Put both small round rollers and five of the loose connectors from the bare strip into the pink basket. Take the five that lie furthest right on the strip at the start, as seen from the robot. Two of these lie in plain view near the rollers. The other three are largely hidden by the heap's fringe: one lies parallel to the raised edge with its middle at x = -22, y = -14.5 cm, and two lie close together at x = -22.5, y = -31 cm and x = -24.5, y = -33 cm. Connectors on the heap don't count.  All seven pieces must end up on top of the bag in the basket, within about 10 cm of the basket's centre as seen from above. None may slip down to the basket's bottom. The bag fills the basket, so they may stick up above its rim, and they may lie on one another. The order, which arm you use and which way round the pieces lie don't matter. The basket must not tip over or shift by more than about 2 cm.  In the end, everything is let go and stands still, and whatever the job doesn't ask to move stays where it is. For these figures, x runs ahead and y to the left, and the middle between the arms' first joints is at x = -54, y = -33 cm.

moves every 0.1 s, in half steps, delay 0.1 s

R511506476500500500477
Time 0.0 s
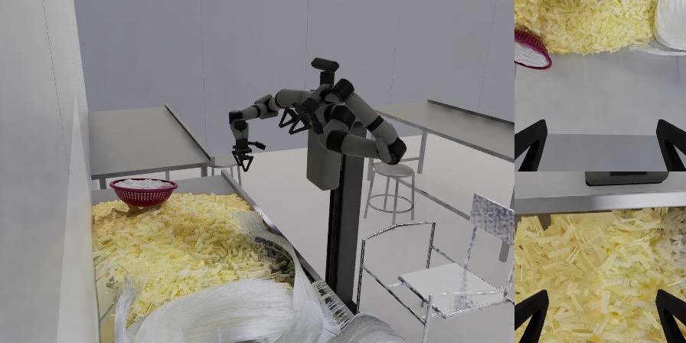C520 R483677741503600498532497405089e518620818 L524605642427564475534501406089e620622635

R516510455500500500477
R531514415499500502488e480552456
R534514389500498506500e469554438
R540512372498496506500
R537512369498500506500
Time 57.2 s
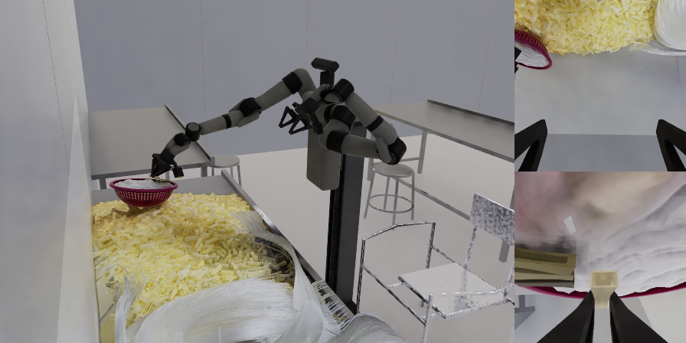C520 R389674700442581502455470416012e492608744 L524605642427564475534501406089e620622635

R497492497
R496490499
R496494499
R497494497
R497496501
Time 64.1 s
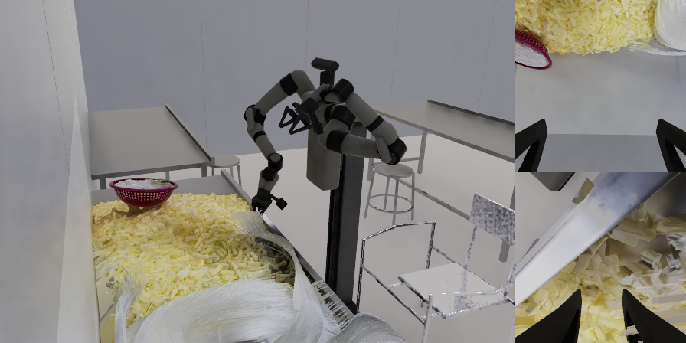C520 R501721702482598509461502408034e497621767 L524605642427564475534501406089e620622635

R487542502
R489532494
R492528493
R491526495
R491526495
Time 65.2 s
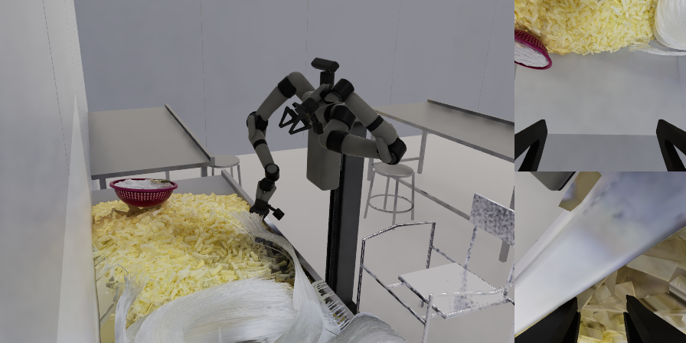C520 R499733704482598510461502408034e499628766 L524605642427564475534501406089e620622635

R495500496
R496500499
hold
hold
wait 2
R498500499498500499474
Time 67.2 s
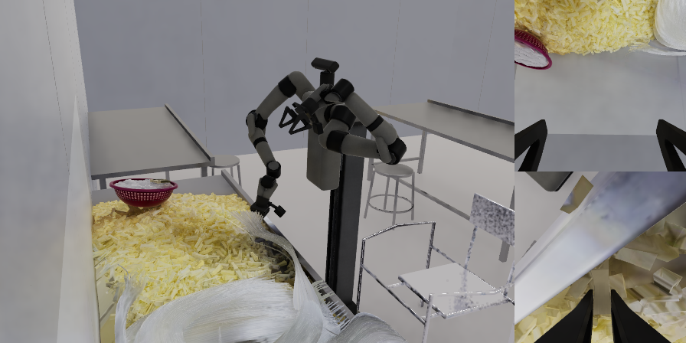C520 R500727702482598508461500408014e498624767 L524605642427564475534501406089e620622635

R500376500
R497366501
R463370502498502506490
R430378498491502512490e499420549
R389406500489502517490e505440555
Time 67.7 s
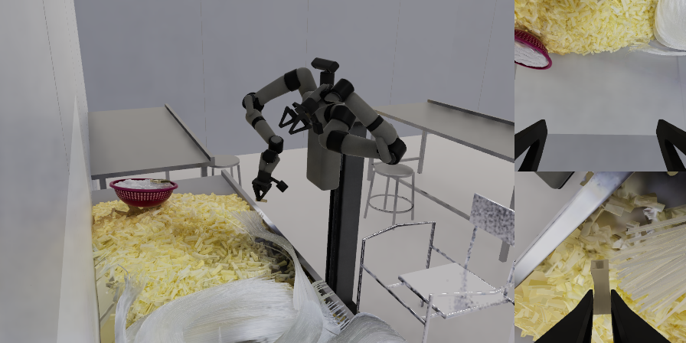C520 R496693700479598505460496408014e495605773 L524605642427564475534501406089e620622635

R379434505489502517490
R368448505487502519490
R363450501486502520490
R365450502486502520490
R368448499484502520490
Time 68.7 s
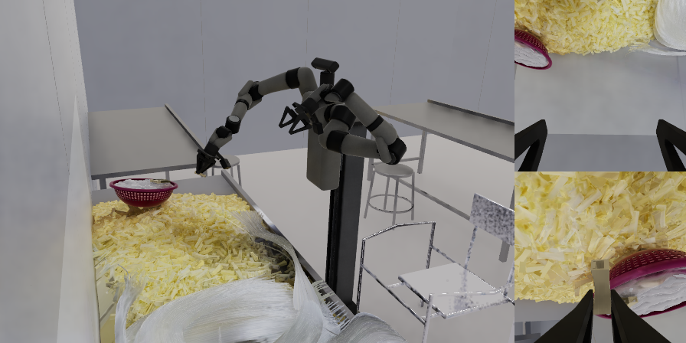C520 R430665699448584484464461415014e495596783 L524605642427564475534501406089e620622635

R379462499486500516490
R384464485485498518490
R385466482485498518490
R404494478490498509490
R420516475
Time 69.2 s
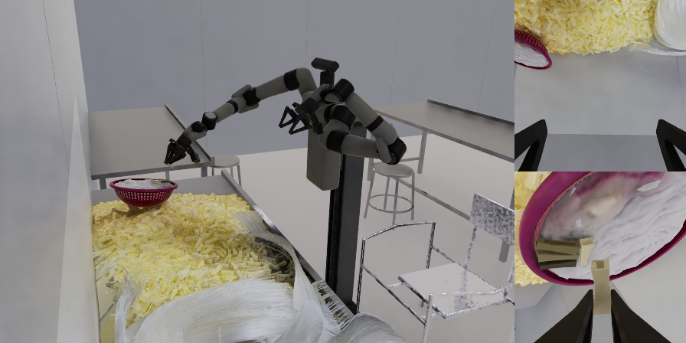C520 R398657700436573477468448421014e492601772 L524605642427564475534501406089e620622635

R433532467
R440536461
R470540466499496497490e502518394
R505546463498494493490
R516546474499494491490
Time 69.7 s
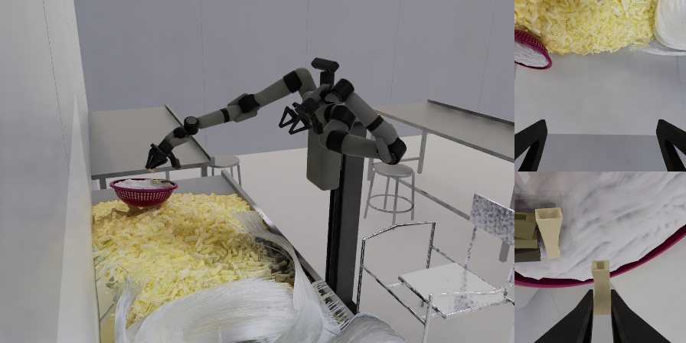C520 R384665696437574477469448420014e490605752 L524605642427564475534501406089e620622635

R516542491500496494490
R511528500
R506510500
R501498496
R498494499
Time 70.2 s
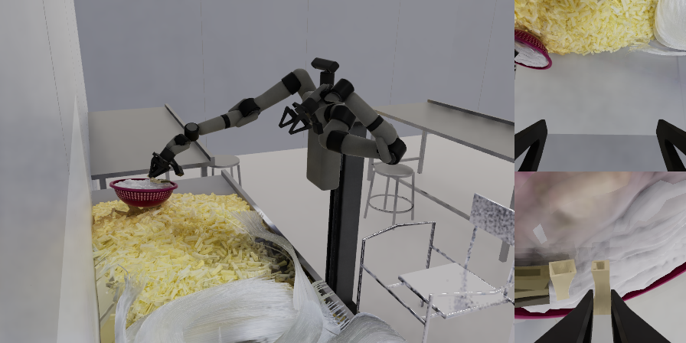C520 R387672695440576477468450420014e491609749 L524605642427564475534501406089e620622635

R496490499
R497492497
R496490499
R499494497
hold
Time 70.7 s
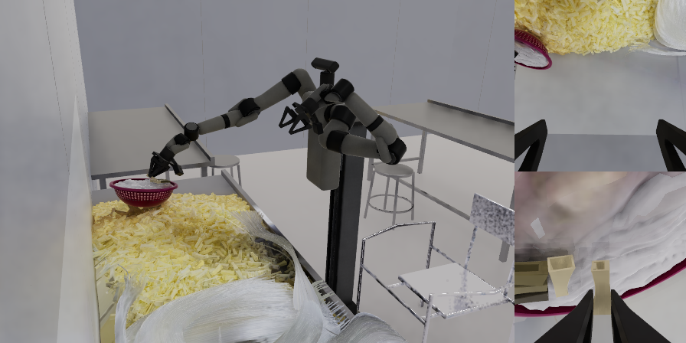C520 R386671695439576476468449420014e491609749 L524605642427564475534501406089e620622635

hold
hold
R501500498500500500514
R501500498500500500514
R500500500500500500512
hold
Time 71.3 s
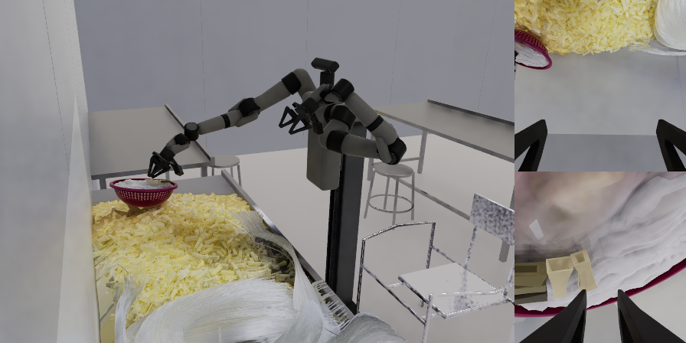C520 R386670695439576476468449420027e491609749 L524605642427564475534501406089e620622635

hold
hold
hold
R496486499
R491474497499500504500
R488464498
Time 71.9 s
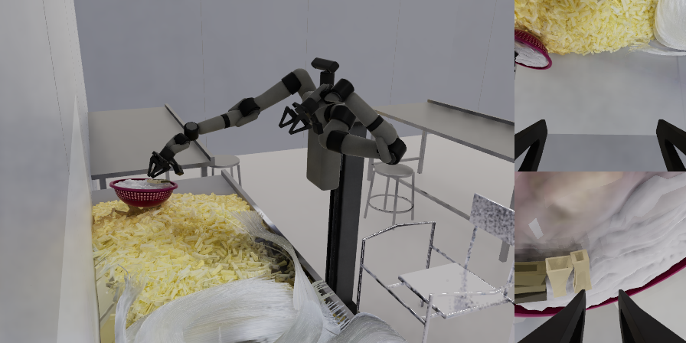C520 R386670695439575476468449420027e491608749 L524605642427564475534501406089e620622635

R488464498500502506500
R492478499
R495490502
R497498503
R496498505
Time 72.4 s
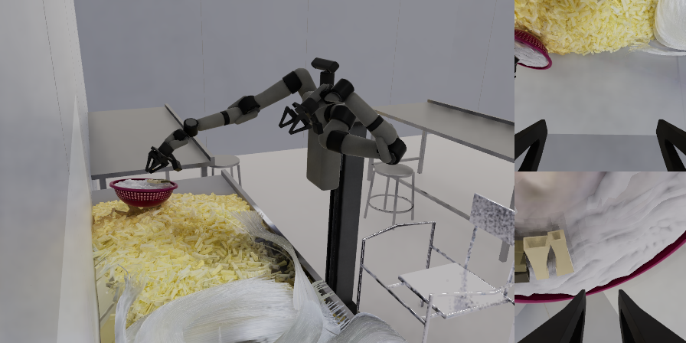C520 R385664694437574475470448420027e491606748 L524605642427564475534501406089e620622635

R499500504
hold
R497500503
hold
hold
R505506498
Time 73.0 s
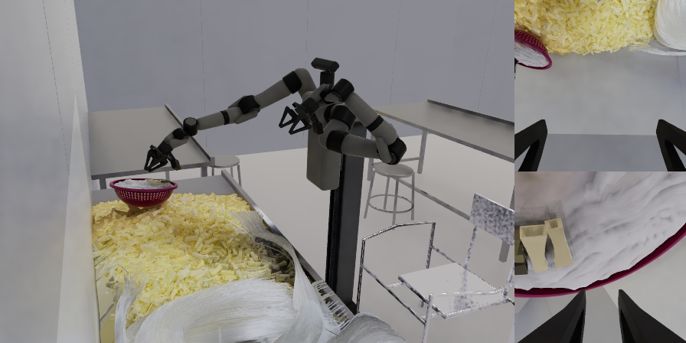C520 R383663695436573476470447421027e491606749 L524605642427564475534501406089e620622635

R503504497
hold
hold
hold
hold
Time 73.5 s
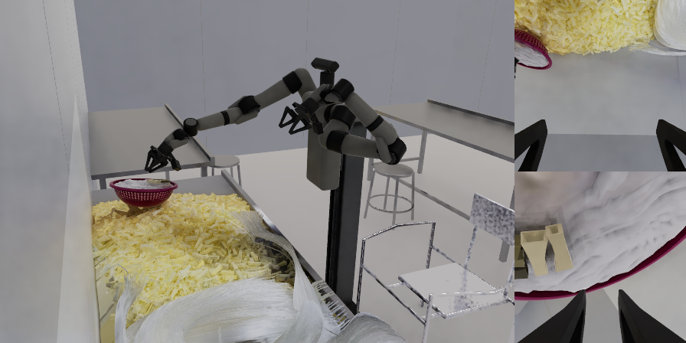C520 R384664695436573476470447421027e491604750 L524605642427564475534501406089e620622635

R513486494497498501500
R519486505
R519462524498502506500
R538446542502502505500
R568444535506494502500e506448624
R594458528510488495500e514450614
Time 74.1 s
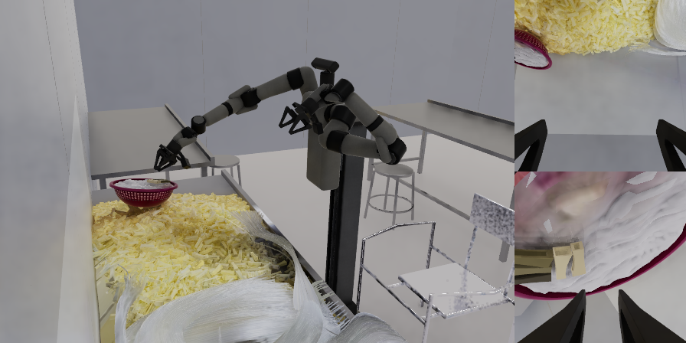C520 R396661695438574473472448419027e492596761 L524605642427564475534501406089e620622635

R611480530516484491500
R619510507517482487500
R615520482517480489500
R616528463515480488500
R618532458515480488500e501502503
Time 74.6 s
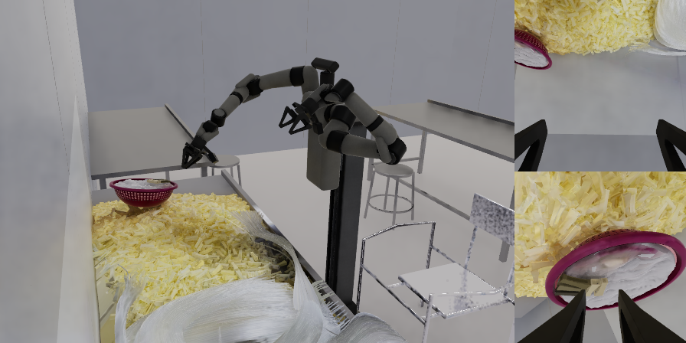C520 R426661694450583474483461409027e495587777 L524605642427564475534501406089e620622635

R615534459515480488500e499508497
R619542458516478487500
R620546463517480487500
R625542454516478487500
R625536450515478488500
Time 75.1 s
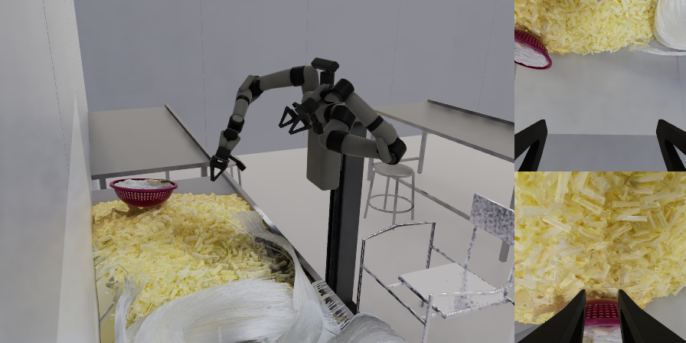C520 R460673683467592479499477403027e495589773 L524605642427564475534501406089e620622635

R622538453515478488500
R625540454516478487500e490538456
R627542455516478485500e492548452
R630546454514478484500
R629540451514478486500
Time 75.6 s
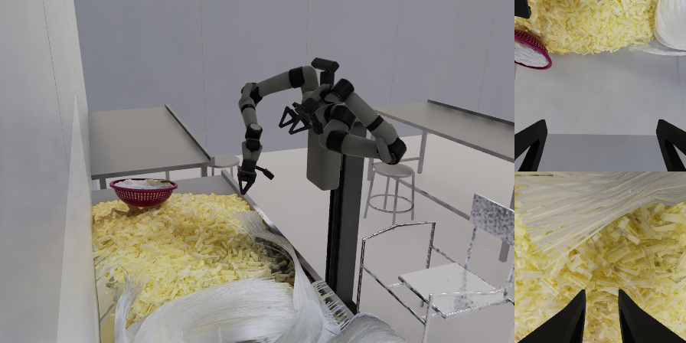C520 R488682673480597486514489402027e493596763 L524605642427564475534501406089e620622635

R629544455516478487500
R625546456515480488500
R606566460515482488500
R593582466513484488500e525580432
R551598482507490492500e525582460
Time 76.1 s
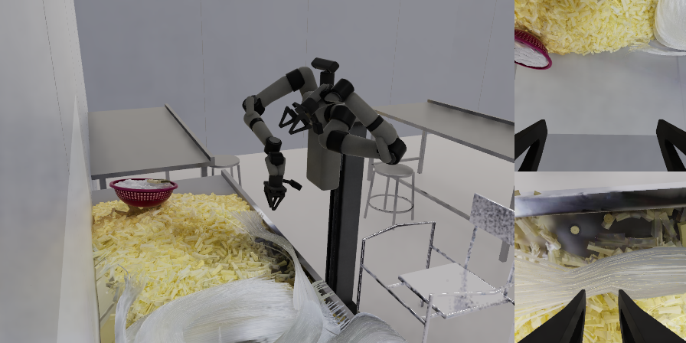C520 R519697661493600496532499405027e496609745 L524605642427564475534501406089e620622635

R521606495503496497500
R500590500
R502566494
R508530490
R509510493
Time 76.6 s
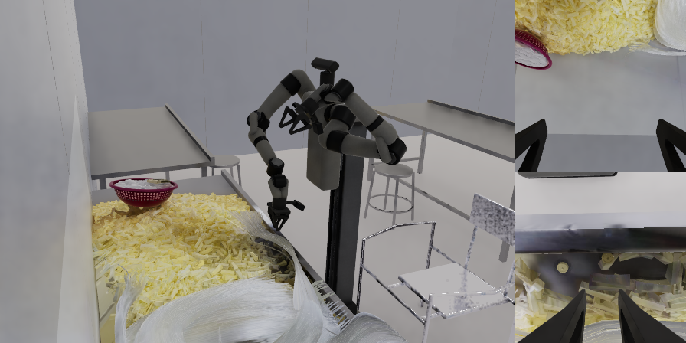C520 R520716661493600499533501406027e501621740 L524605642427564475534501406089e620622635

R503502497
R501500496
R501502496
R501502496
hold
hold
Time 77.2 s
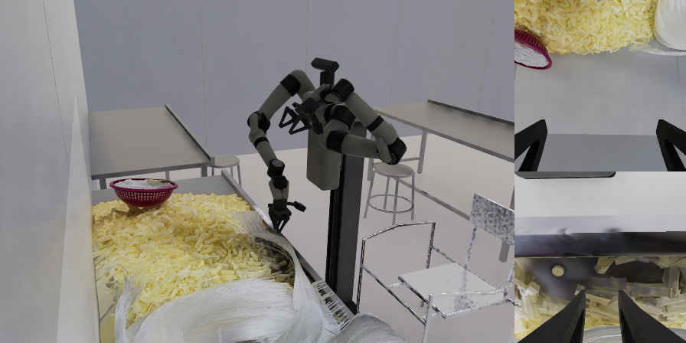C520 R521716661494600498534501406027e501623739 L524605642427564475534501406089e620622635

hold
R501522498
R499542497
R502552501
R504546499
R506534496
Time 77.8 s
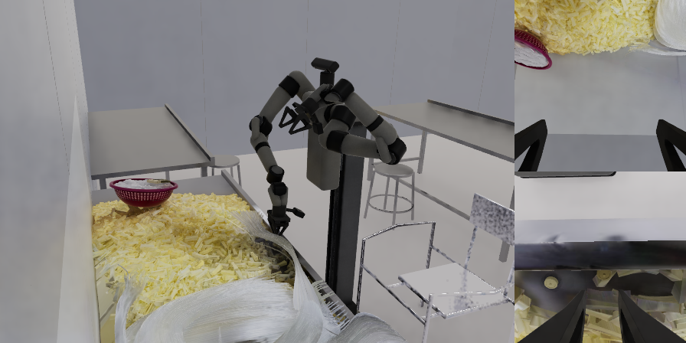C520 R520725661493600498533501406027e504626737 L524605642427564475534501406089e620622635

R505528498
R503522499
R502520501
R502510501
R502504501
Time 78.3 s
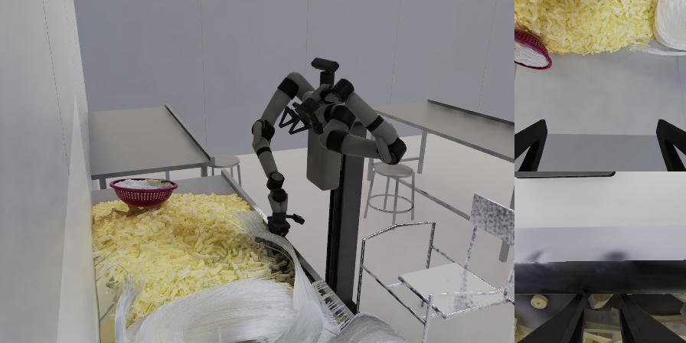C520 R520730660494600498534500406027e506630736 L524605642427564475534501406089e620622635

hold
hold
hold
R500500500500500500480
R502500501500500500480
R500500500500500500492
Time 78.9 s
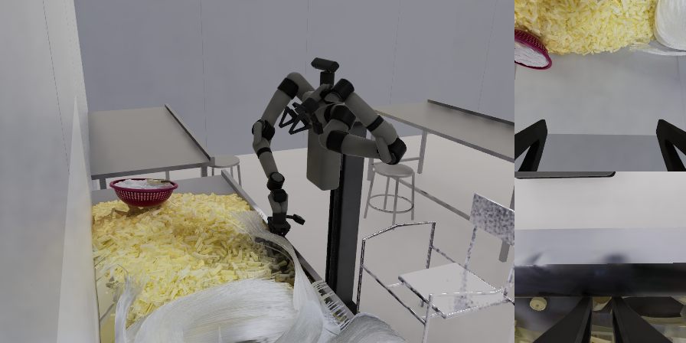C520 R520730660494600498534500406013e506630735 L524605642427564475534501406089e620622635

R500500500500500500495
R500500500500500500495
R500500500500500500495
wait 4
R500500500500500500514
R500500500500500500511
R500500500500500500507
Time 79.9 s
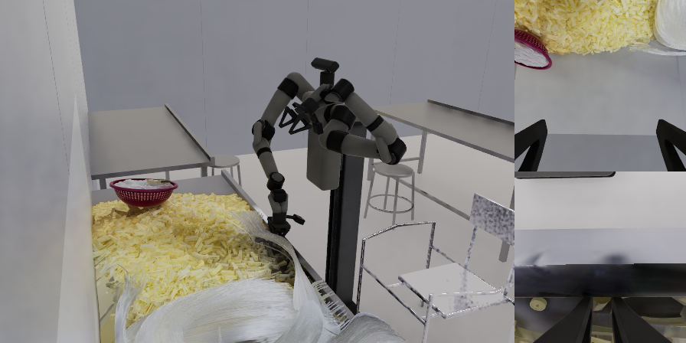C520 R520730660494600498534500406019e506630735 L524605642427564475534501406089e620622635

hold
hold
hold
R500502500
R500504500
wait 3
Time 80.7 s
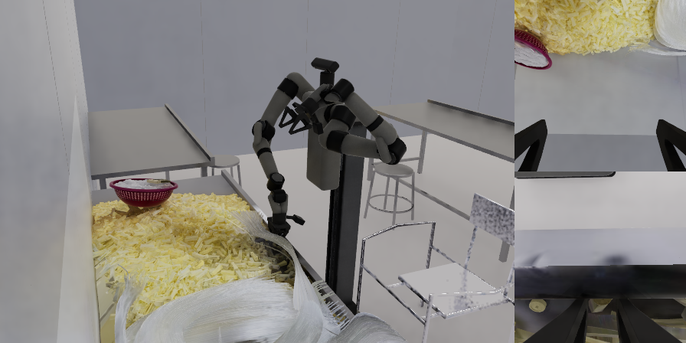C520 R520731660494600498534500406023e506630735 L524605642427564475534501406089e620622635

hold
R502500501500500500485
R502500501500500500485
R501496503498500499494
R499496502498500499495
R500496500500500500495
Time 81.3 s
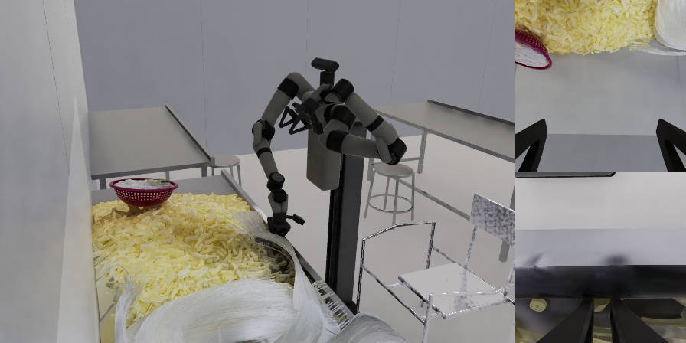C520 R520730660494600498534500406013e506630736 L524605642427564475534501406089e620622635

R499498502500500500495
hold
hold
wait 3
R500474500
R502448501
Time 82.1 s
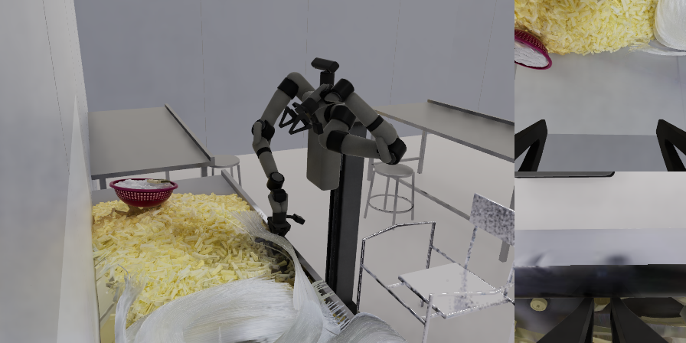C520 R520729661494600497535499406013e505629736 L524605642427564475534501406089e620622635

R500414500
R497394503
R485372501
R476366508
R434382517495520509490e469444561
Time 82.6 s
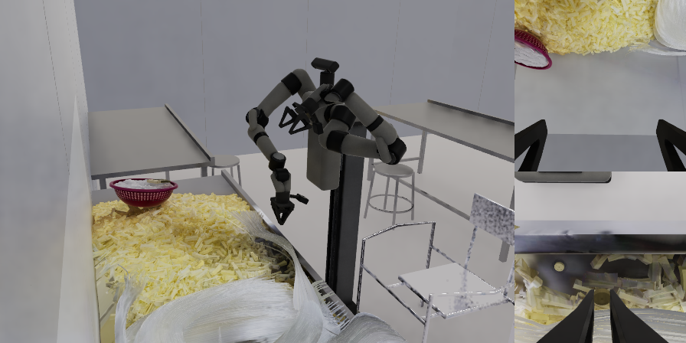C520 R523705661496600497536498407013e499617743 L524605642427564475534501406089e620622635

R401402526487536512490e472458581
R369438544483546513490
R355456547482548515490
R353458540477548515490
R355454535476546515490
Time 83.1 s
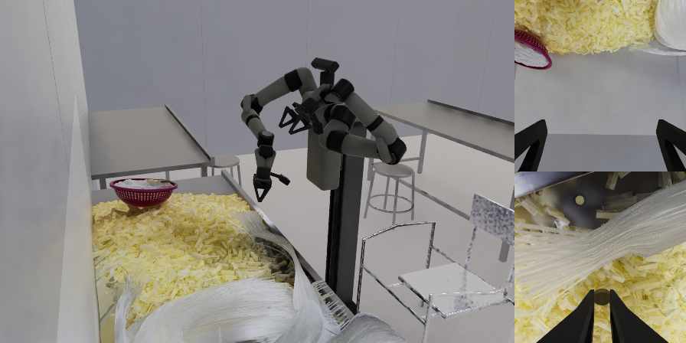C520 R495684669483597485501485401013e493606762 L524605642427564475534501406089e620622635

R359454536476546513490
R360456539478548513490
R365458538478546513490e504512548
R367460537477546511490e505520540
R368466541477546511490
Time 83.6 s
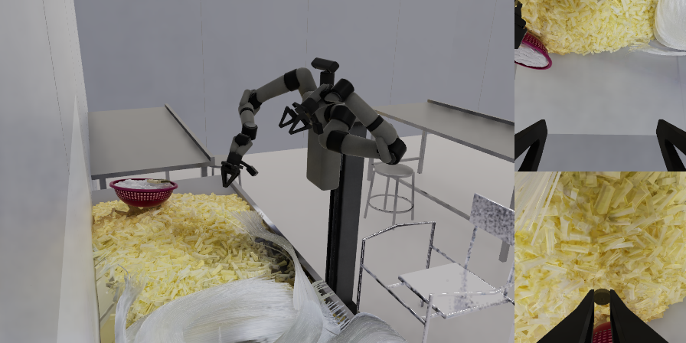C520 R460671677464590476466463413013e493604774 L524605642427564475534501406089e620622635

R369468544477546511490
R362466546477548511490
R365466544478548509490
R368468541479548510490
R371468538477546511490
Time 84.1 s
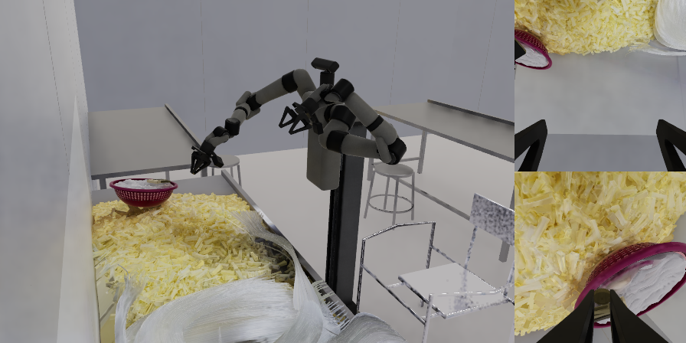C520 R425661688445581478441444443013e493608776 L524605642427564475534501406089e620622635

R376472529477544511490e493538461
R374476531478544509490
R391502513485530505490
R409520499493514502490
R425536479
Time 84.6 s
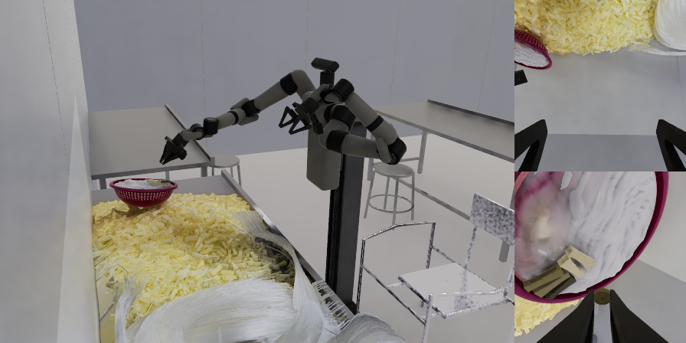C520 R397655695434573484432432471013e491613765 L524605642427564475534501406089e620622635

R429540474
R460542477
R489534472499498496490
R505532481
R514534492502498494490e504512489
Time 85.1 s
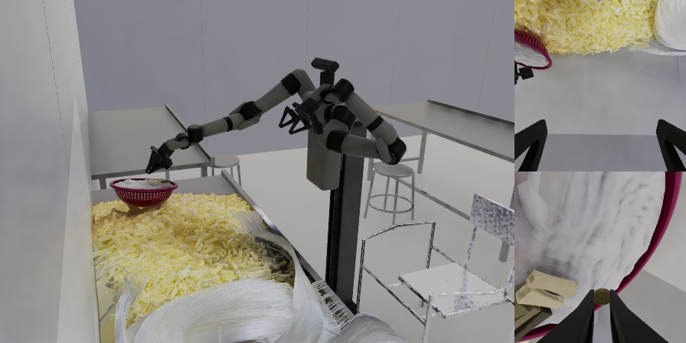C520 R385666691435574484431434472013e492612745 L524605642427564475534501406089e620622635

R509524499
R504518508
R504512506
R502510505
R503508503
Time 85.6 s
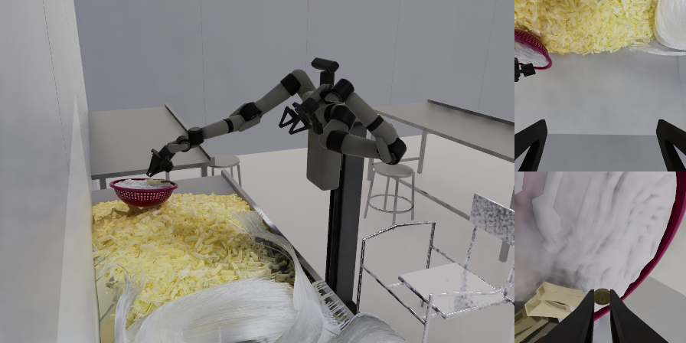C520 R385667691435574484431434471013e492613744 L524605642427564475534501406089e620622635

R503510503
R503510503
R501506503
R502506501
hold
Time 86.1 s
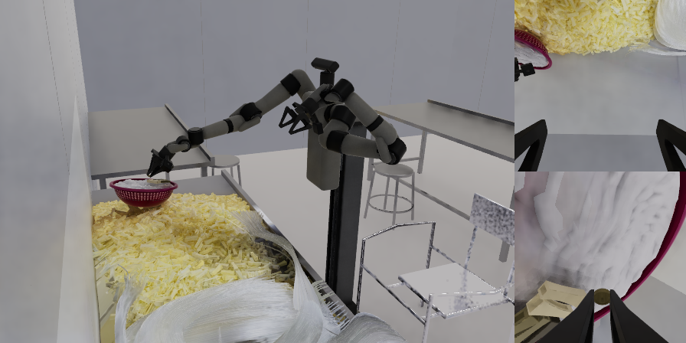C520 R385668691436575485430434471013e492613744 L524605642427564475534501406089e620622635

hold
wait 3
R500500500500502500516
R500500500500500500516
R500500500500500500513
hold
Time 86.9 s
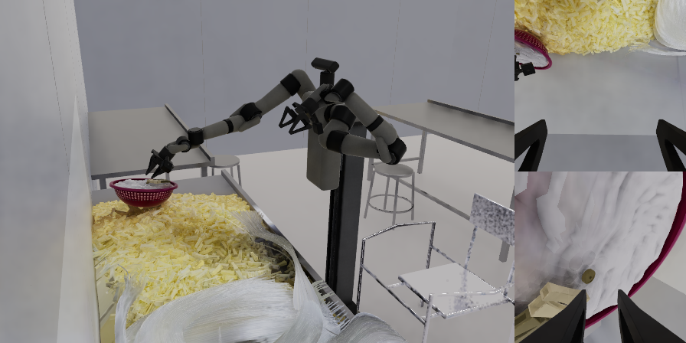C520 R386668691436575485430435471026e493613744 L524605642427564475534501406089e620622635

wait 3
R496486499499500502500
R492472497499500504500
R489464496498500506500
R484454496497500508500
R489464496498500506500
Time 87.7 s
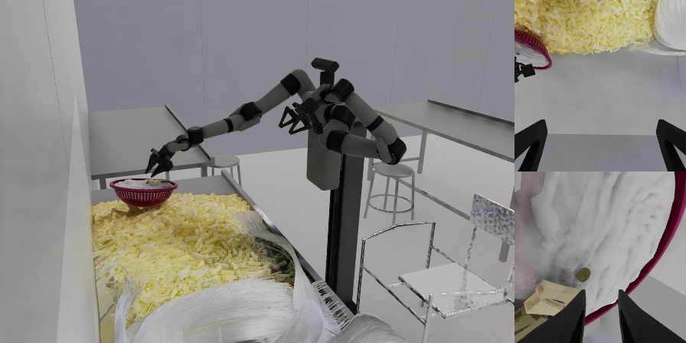C520 R385666691435575484431434471027e492612744 L524605642427564475534501406089e620622635

R492478499
R496488501
R496490501
R498492499
R498490499
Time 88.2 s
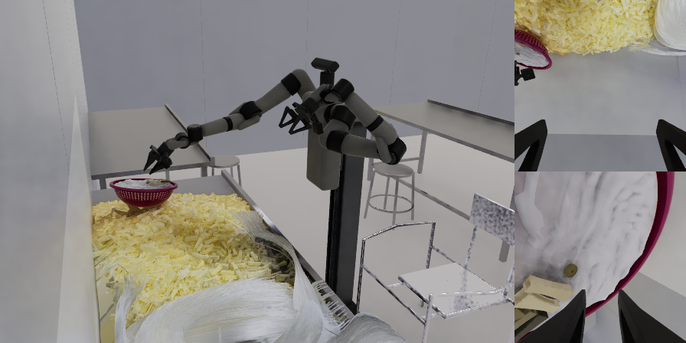C520 R384663691434574484432433472027e492611744 L524605642427564475534501406089e620622635

R497492501
R497494501
R498496499
hold
hold
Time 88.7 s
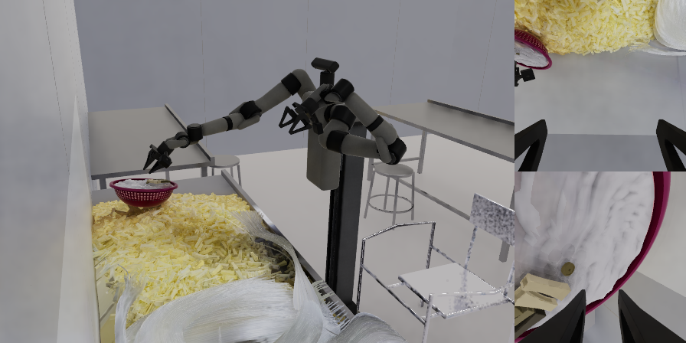C520 R384662691434573484432432472027e492611746 L524605642427564475534501406089e620622635

R517486506499502502500
R535474510499502504500
R558466523503492503500
R568466542508488503500
R596488546518476496500
R612496537524466494500
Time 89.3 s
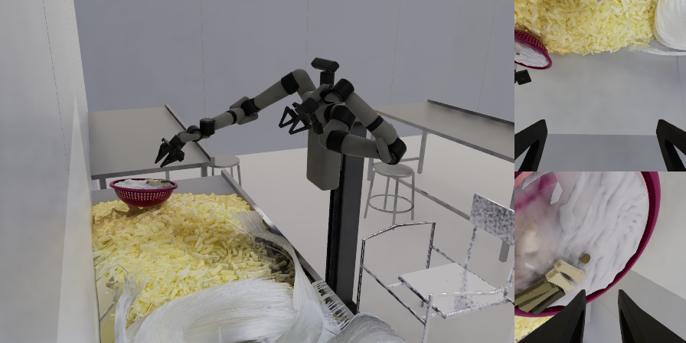C520 R399656691434573480436432464027e491610765 L524605642427564475534501406089e620622635

R617510513524464494500
R613526499524464494500
R619542482524460492500e513492535
R622544474524458494500e510498525
R618546475522460493500
